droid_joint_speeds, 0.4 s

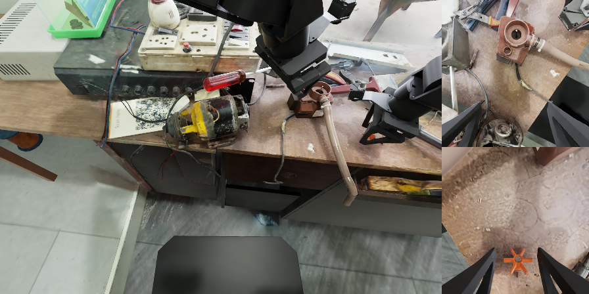R joints -51 65 65 -101 -67 31 73, 478 -316 23, 6 10 -99, 91 -42 1, 49. L joints 101 -7 -110 99 108 23 -46, 524 -108 140, 17 -34 -93, -90 -44 0, 79. Torso joints 100. Base. Camera 217 26 410, 49 1 -87, 1 -100 0

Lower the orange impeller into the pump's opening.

[0.00, 0.00, 0.01, 0.03, 0.01, 0.00, 0.00, 0.50, 0.00, 0.00, 0.00, 0.00, 0.00, 0.00, 0.00, 0.20, 0.000, 0.000, 0.000, 0.000]
